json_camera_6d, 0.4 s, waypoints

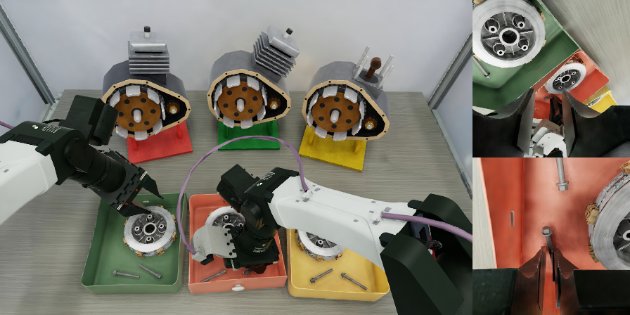R 41 222 688, -25 72 65, -23 -70 68, 6. L -171 81 649, 21 32 92, 57 -81 15, 31. Camera 709, 0 -60 -80
{"right": {"position": [0.041, 0.222, 0.688], "rotation": [-0.940, -0.022, -0.341, -0.229, -0.699, 0.678], "gripper": 0.006}, "left": {"position": [-0.171, 0.081, 0.649], "rotation": [-0.794, -0.495, 0.352, 0.570, -0.807, 0.150], "gripper": 0.031}}

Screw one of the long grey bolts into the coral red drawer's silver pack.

{"right": {"position": [0.033, 0.170, 0.658], "rotation": [-0.857, -0.232, -0.460, -0.087, -0.816, 0.572], "gripper": 0.000}, "left": {"position": [-0.146, 0.077, 0.646], "rotation": [-0.808, -0.427, 0.406, 0.533, -0.823, 0.197], "gripper": 0.031}}
